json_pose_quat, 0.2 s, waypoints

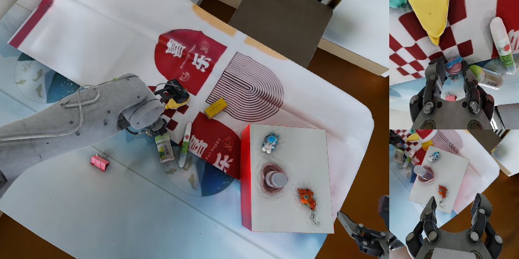R 528 -276 222, 50 53 -68, 73 -68 0, 87. L 502 227 14, 7 -2 -100, -35 -94 -1, 34. Camera 395 42 754, 20 11 -97, 50 -87 0
{"right": {"position": [0.528, -0.276, 0.222], "rotation": [0.158, -0.842, -0.365, -0.365], "gripper": 0.087}, "left": {"position": [0.502, 0.227, 0.014], "rotation": [0.004, 0.983, -0.179, 0.035], "gripper": 0.034}}

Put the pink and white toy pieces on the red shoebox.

{"right": {"position": [0.528, -0.275, 0.222], "rotation": [0.158, -0.841, -0.365, -0.366]}, "left": {"position": [0.501, 0.225, 0.017], "rotation": [0.007, 0.983, -0.180, 0.036], "gripper": 0.028}}
